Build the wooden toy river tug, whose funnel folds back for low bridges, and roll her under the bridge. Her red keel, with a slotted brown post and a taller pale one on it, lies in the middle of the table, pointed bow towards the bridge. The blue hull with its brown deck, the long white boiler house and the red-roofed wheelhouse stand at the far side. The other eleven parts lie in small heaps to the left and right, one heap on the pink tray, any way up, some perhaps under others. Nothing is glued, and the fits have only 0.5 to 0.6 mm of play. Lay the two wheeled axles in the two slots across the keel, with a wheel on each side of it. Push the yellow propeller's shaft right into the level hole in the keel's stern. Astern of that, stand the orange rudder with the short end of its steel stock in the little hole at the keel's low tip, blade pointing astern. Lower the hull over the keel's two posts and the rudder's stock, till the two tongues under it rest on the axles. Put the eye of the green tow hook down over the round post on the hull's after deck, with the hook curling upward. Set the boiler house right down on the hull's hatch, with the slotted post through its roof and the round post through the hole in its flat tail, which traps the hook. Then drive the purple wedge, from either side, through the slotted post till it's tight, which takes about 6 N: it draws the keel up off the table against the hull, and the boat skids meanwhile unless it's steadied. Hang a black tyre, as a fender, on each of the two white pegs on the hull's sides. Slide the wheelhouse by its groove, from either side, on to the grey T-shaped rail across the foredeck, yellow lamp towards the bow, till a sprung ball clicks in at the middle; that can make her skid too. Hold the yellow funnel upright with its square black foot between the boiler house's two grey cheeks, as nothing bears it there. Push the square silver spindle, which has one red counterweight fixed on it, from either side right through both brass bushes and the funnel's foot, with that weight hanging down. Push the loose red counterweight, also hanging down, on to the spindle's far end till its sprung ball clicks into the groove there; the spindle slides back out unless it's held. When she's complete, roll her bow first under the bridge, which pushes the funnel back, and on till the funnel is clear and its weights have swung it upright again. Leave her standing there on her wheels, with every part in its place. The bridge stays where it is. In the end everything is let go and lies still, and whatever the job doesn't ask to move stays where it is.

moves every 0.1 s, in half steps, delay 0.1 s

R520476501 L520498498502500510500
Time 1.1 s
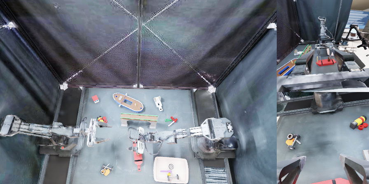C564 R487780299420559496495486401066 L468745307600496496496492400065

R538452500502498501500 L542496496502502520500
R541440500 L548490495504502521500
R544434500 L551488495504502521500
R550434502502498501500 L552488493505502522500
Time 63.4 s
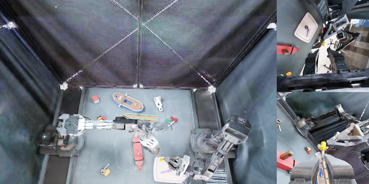C564 R540756273405499531484587453005 L530749277553564444544423454028

L521514481498496512500
L519526482500500510500
L518524487
L519524489
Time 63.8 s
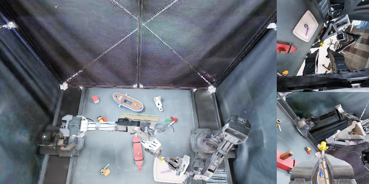C564 R540756273405499531484587453005 L532750274551566444548425455028

L516524490
L513520490
L513520493
L516522490
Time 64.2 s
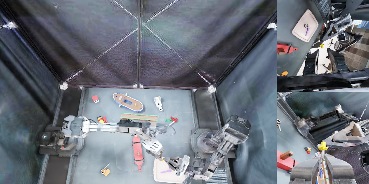C564 R540756273405499531484587453005 L533751273550566444549425455028

L513522493
L512518494
L510514498
L508512499
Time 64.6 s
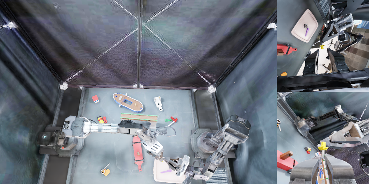C564 R540756273405499531484587453005 L534753272550566444549425455028

L508512499
L508512499500498503471
L506510499500498503471
L503504497500500500485
L503504500500500500491
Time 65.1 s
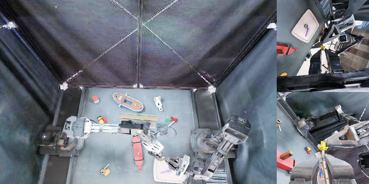C564 R540756273405499531484587453005 L535754272549567444550426455009

L503504500500500500491
L501502498500500500491
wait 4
R499498502500500500514
R499498502500500500514
R500498500501500498510
L499496502
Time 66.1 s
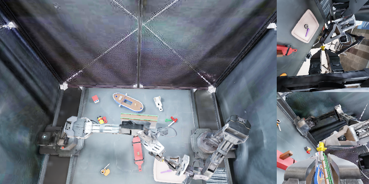C564 R539756273405499531484587454017 L535755271550567444550426455009

R503498497 L499496502
L499498502
hold
R508502496 L499498502
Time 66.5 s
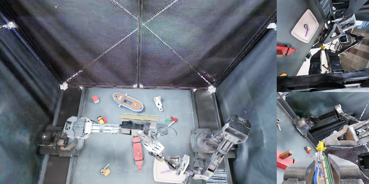C564 R540756274405500531484587454018 L535754271550567444550426455009

R515502491 L499498502
R523500488 L499498502
R526498490 L499498502
R525500492 L499496502
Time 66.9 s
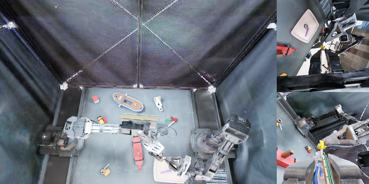C564 R542756272405500531485587453018 L535754271549567444550426455009

R522502495 L499498502
R519502495
R518502497
R519502495
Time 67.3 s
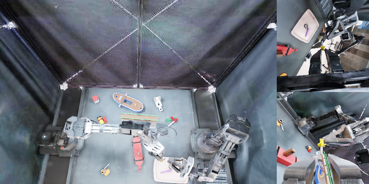C564 R545756271405500531485587453018 L535754271549567444550426455009

R518502497
R511502499
R507502501
R503502503
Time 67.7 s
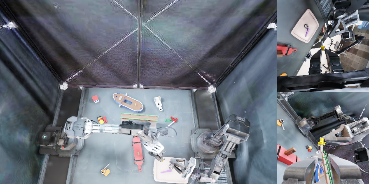C564 R547756270405500531485587453018 L535754271549567444550426455009

hold
hold
hold
hold
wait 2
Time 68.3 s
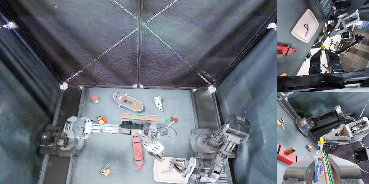C564 R548756270405500531485587454018 L535755271549567444550426455009

hold
R506496505493500492500 L496476479505498504491
R515494510487500484500 L493458458509494508491
R514496509486500486500 L494456454511496506491
R516496505482496481500 L492482437516492513491
R521496506479494475500 L494506434519484521491
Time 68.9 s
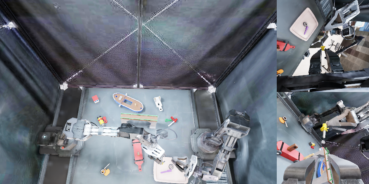C564 R550755272405509531491585449018 L534748266549571449555430455009

R520496504477494471500 L492542437523480529491
R520498498475494470500 L489566440525478530491
R518498491475490470500 L487584456525476530491
R517498488477490471500 L485590470526474529491
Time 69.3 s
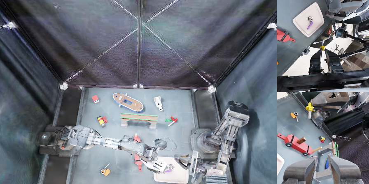C564 R554755275408528526507579439018 L531753255542583464571445456009

R510496488482492481500 L490566484518482519491
R507498488482494481492 L489568488519482518491
R508498491482492478492 L485576493521478519491
R503496493485494480500 L488568493517482517491
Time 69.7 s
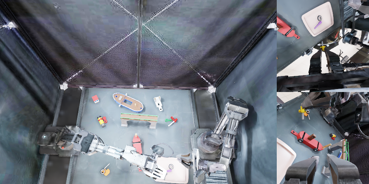C564 R557755274412543517522571433013 L529764252534591478583460461009

R502496494484496479500 L483570492520482516491
R503494493482494478500 L480578496525478517491
R499492492483496483500 L483568499521482515491
R494494498481498482500 L479568501521480515491
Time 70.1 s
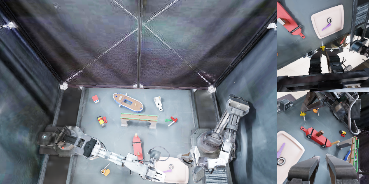C564 R559756274418556510533562429010 L526775251527596492590472467009

R492496504479498478500 L475574505526476516491
R490494502483500483500 L481564508523482513491
R484496507481504485500 L477566507524480512491
R478498511480506484500 L473572511530476511491
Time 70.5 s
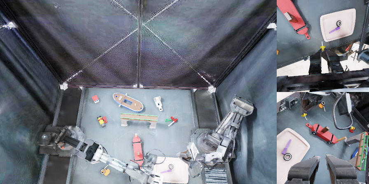C564 R559757276425566505540551424010 L522784252519598506595483475009

R478494511483508489500 L477560510522482510491
R473498514483510489500 L470564512527482511491
R466504514483508486500 L467572522532474511491
R452514528481514485500 L459580529540472511491
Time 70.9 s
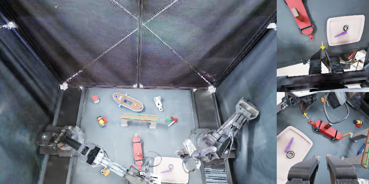C564 R557759280432574502542541419010 L518793253513597521598490486009

R444520532480518486500 L453580526542472511491
R436528528480516486500 L455570528542476508491
R431534524480514486500 L459562529539478506491
R442524518483510492500 L468546523529484505491
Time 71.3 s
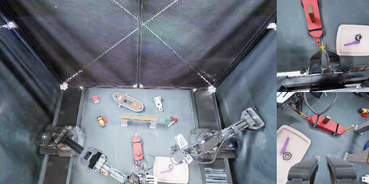C564 R549765287441581502538530413010 L512804257504591542600496501009

R440526513482508493500 L480528515517490504491
R433530510482506493500 L490518510510496503491
R435528514484508495500 L494514508509498502491
R430530513484508495500 L492514507509498502491
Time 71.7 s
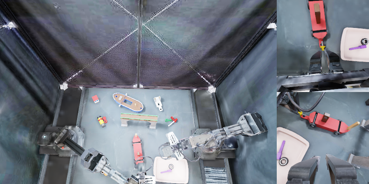C564 R541773290448586498537520409010 L510807258501588548600496505009

R424532511484506497500 L492512507507498503491
R429530512484506500500 L492514507506496502491
R425528514486508501500 L495508503
R420530513486508501500 L497504500
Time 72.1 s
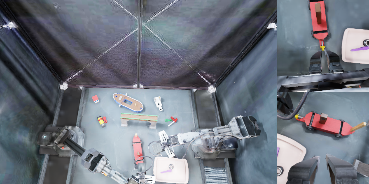C564 R532781292454588493536511407010 L509808259500587550600497506009

R426528512487506503500 L497504500
R422528514488506506500 L497504500
R416528515488506508500
R421524516489506507500
